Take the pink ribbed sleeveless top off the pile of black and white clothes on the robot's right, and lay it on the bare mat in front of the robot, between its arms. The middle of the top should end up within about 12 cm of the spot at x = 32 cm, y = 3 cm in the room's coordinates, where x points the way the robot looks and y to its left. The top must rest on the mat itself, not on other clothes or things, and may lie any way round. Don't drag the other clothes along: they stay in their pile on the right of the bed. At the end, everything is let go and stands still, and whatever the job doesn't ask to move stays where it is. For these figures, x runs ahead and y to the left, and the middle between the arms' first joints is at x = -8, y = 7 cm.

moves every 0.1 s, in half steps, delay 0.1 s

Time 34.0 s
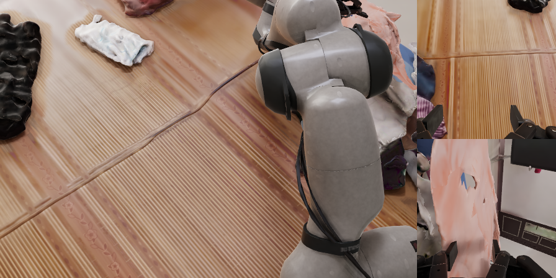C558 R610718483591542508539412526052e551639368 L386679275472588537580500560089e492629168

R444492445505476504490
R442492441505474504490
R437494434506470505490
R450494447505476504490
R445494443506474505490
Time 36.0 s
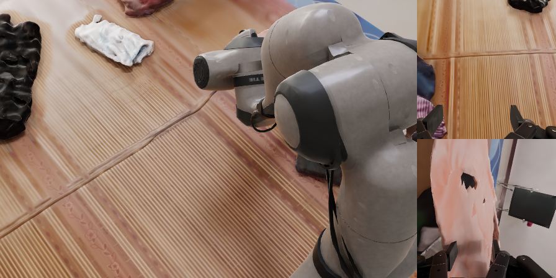C558 R566719446573547550526413543051e552608331 L386679275472588537580500560089e492629168

R441488452505476506490
R438488450506474505490
R428490443508472506490
R443490456508478506490
R440490454507476508490
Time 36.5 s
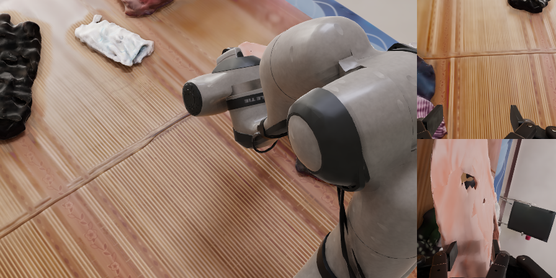C558 R555720436565548559522414546051e554604323 L386679275472588537580500560089e492629168

R438490453507474508490
R429490445507472508490
R443488456507476508490
R441488452507476508490
R438490450507474508490
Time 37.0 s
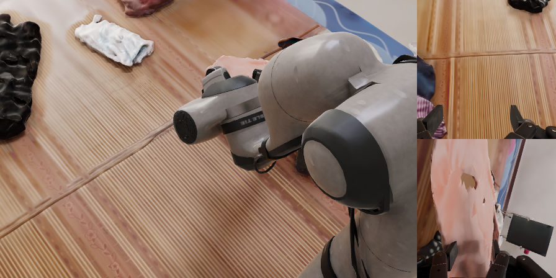C558 R544721426557549567518414548051e557603316 L386679275472588537580500560089e492629168

R428492443507472508490
R441490455505476506490
R440490454507476508490
R436492451507474508490
R428494443507472508490
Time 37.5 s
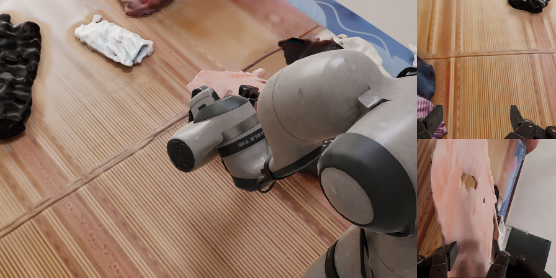C558 R534722417547549573513414550051e559601310 L386679275472588537580500560089e492629168

R441492455507476508490
R441492452507476508490
R438492450506474509490
R427494441506470509490
R441490455506476509490
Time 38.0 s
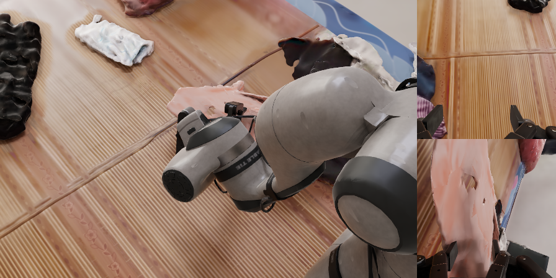C558 R524724406537550579508414551051e561601305 L386679275472588537580500560089e492629168

R439492451506476509490
R436494449506474509490
R425496440506470509490
R440494454506476509490
R439494451506476509490
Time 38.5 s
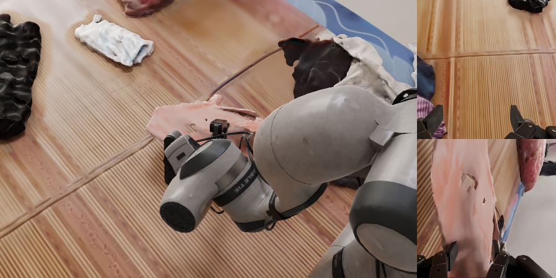C558 R514726396525550583503414551051e563601301 L386679275472588537580500560089e492629168

R436496446506474509490
R427500437506470509490
R439496451504476508490
R439498448503476510490
R436498446503476510490
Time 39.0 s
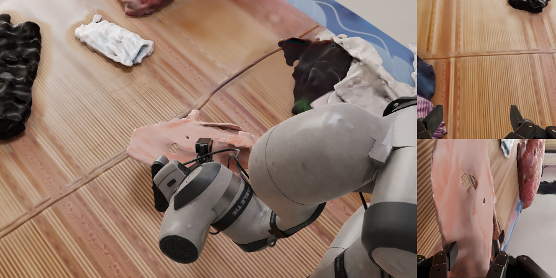C558 R505728386513550586497414551051e563601299 L386679275472588537580500560089e492629168

R426502436504472511490
R439498448503478510490
R439502445503476510490
R435504443503476510490
R425508433503474510490
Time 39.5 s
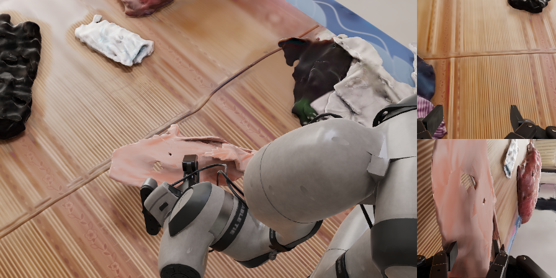C558 R496729376502549587493413549051e562601297 L386679275472588537580500560089e492629168

R437508447501478508490
R435510443501478508490
R432512441501478508490
R421514432501476508490
R432510448502480507490
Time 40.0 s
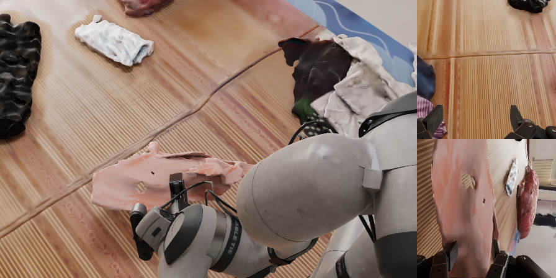C558 R487731365490549587489413548051e560601296 L386679275472588537580500560089e492629168

R427510447502476507490
R423510443504470508490
R428508450503472510490
R427514444503466510490
R425518440501462511490
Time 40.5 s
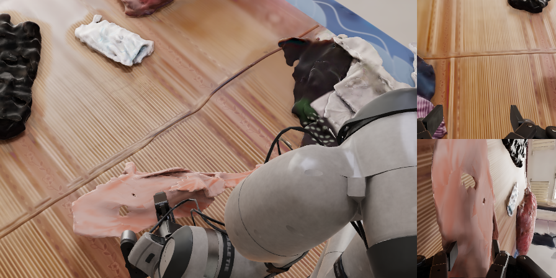C558 R477734355477548584483413545051e556601297 L386679275472588537580500560089e492629168

R421530435500470510490
R422542430498480506490
R419548428498488506490
R431540445499494504490
R435552450499496504490
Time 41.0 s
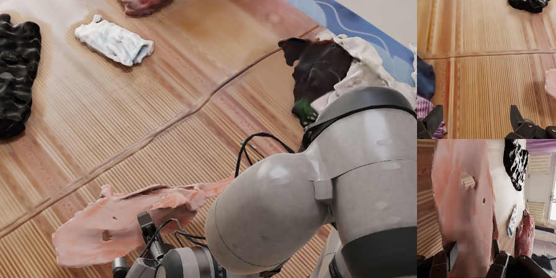C558 R468739344464547580479412542051e548603299 L386679275472588537580500560089e492629168

R441564452
R440570449
R447562457498500506490
R452562464498500506490
R457556470498500506490
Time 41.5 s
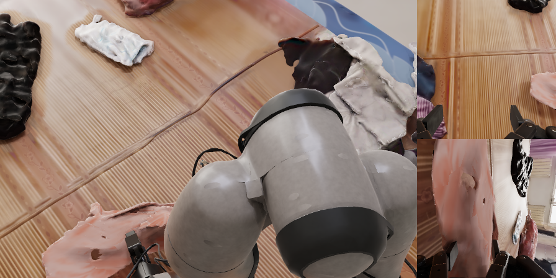C558 R461749338464547580478412542051e532608303 L386679275472588537580500560089e492629168

R459550474498500506490
R463542476498498506490
R463536479500498507490
R466528482498496509490
R468524483498496509490
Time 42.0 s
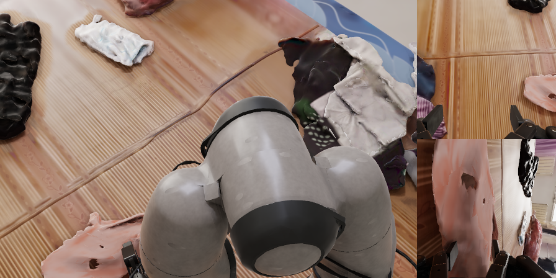C558 R459757335465548581478412542051e521614306 L386679275472588537580500560089e492629168

R469522484498496509490
R471520485500496507490
R471520485500496507490
R471514488500498507490
R474510491500498507490
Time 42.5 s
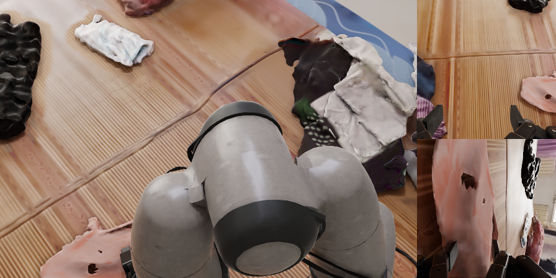C558 R457760333465548581478412542051e517617307 L386679275472588537580500560089e492629168

R475506493500498507490
R478504493498496509490
R479504491497496508490
R479504491497496508490
R482504494498498506490
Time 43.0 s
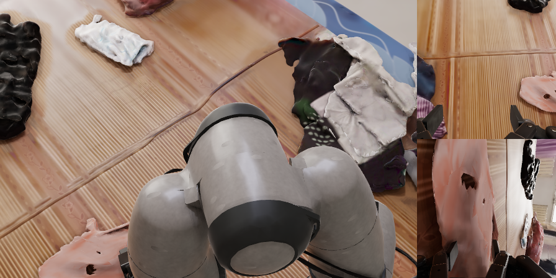C558 R456761333464547581479412542051e516618307 L386679275472588537580500560089e492629168

R488504496
R492504497
R497504498
hold
hold
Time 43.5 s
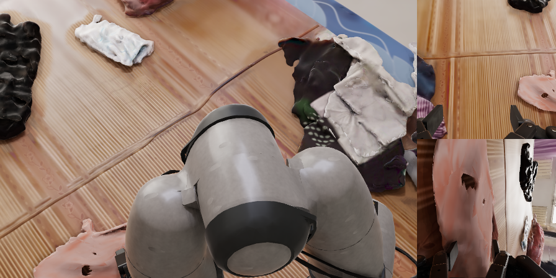C558 R454761332462547580480412542051e515618307 L386679275472588537580500560089e492629168

hold
hold
R503500500500500500521
R503500500500500500521
R503502500500500500520
R503500500500500500511
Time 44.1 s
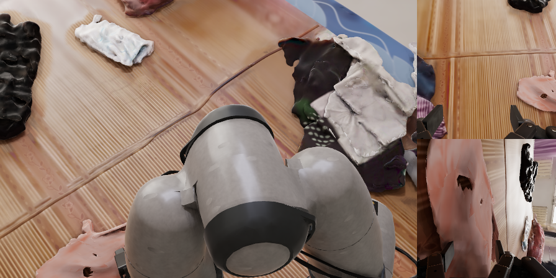C558 R454761332462547580481412543065e515619307 L386679275472588537580500560089e492629168

hold
R500496503
R500496503
R500496503
R500496503
R500496503
R500496503
R500496503
R507494488
R513494473
R525488454
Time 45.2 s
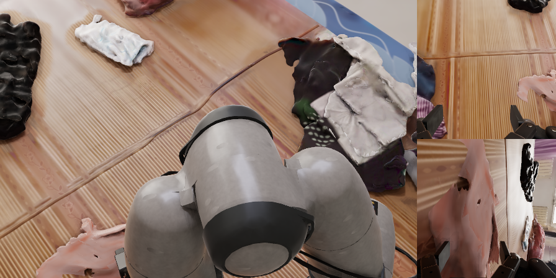C558 R454762332462547580480412543071e515619307 L386679275472588537580500560089e492629168

R537484435
R544450448499500494500
R546416467499498492500
R542384492499498489500
R539368505495496486500
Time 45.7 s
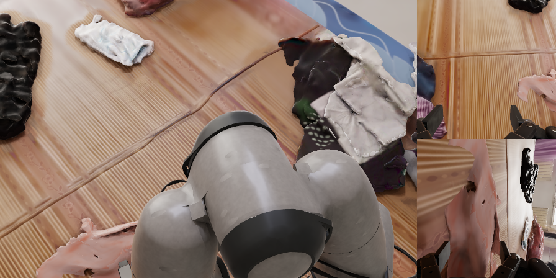C558 R458757323462548579479412543071e520615303 L386679275472588537580500560089e492629168

R541362512495496486500
R545362514495494486500
R538398509496494489500
R532436504498496493500
R524470501498496493500
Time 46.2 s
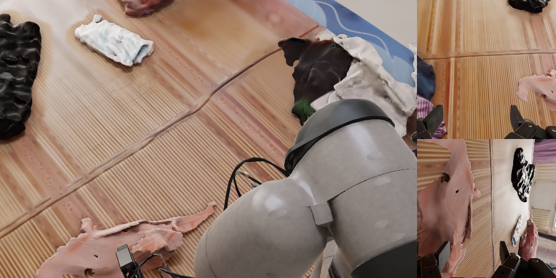C558 R462736325463551578473414544071e548603295 L386679275472588537580500560089e492629168

R520494497498498493500
R515504494496500492500
R512506494495500494500
R506504495
R504498498
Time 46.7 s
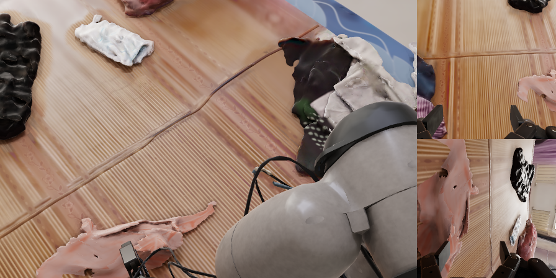C558 R464734325463552577471415544071e555602293 L386679275472588537580500560089e492629168

R503496500
hold
hold
hold
hold
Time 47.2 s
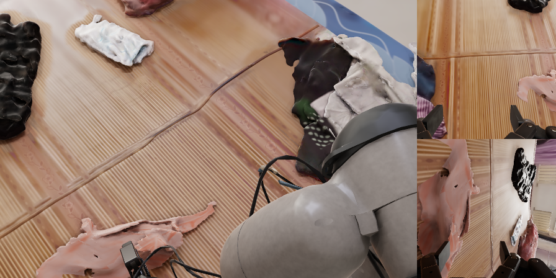C558 R464733325463553577470415544071e556602292 L386679275472588537580500560089e492629168

hold
hold
hold
hold
hold
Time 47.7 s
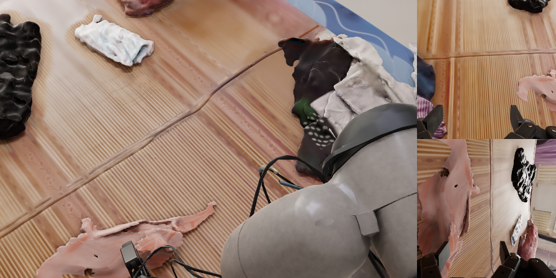C558 R464733325463553577470415544071e556602292 L386679275472588537580500560089e492629168

hold
hold
hold
hold
hold
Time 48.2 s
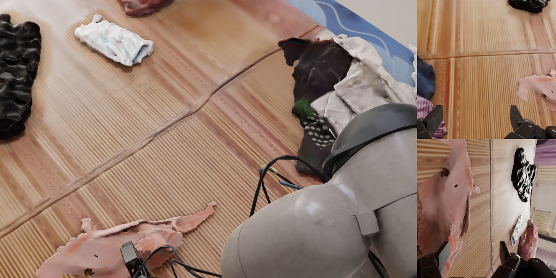C558 R464733325463553577470415544071e556602292 L386679275472588537580500560089e492629168

hold
hold
hold
hold
hold
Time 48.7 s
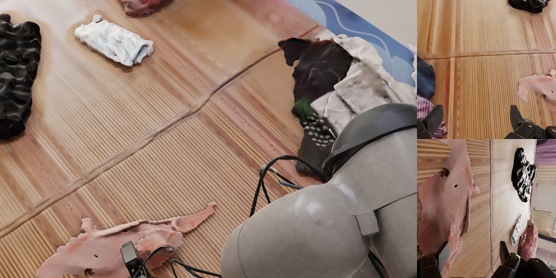C558 R464733325463553577470415544071e556602292 L386679275472588537580500560089e492629168

done
